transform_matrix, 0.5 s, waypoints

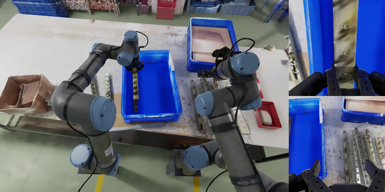R 374 -370 434, 49 0 -87, 0 -100 0, 88. L 564 44 223, -1 0 -100, 8 -100 0, 32. Camera -125 -50 1085, 50 2 -87, 2 -100 -1
right matrix: 0.870 -0.004 0.493 0.374 -0.004 -1.000 0.000 -0.370 0.493 -0.002 -0.870 0.434; gripper: 0.088
left matrix: 0.997 0.082 -0.006 0.564 0.082 -0.997 -0.001 0.044 -0.006 0.000 -1.000 0.223; gripper: 0.032

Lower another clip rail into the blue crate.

left matrix: 0.997 0.073 -0.006 0.565 0.073 -0.997 -0.001 0.014 -0.006 0.000 -1.000 0.198; gripper: 0.000
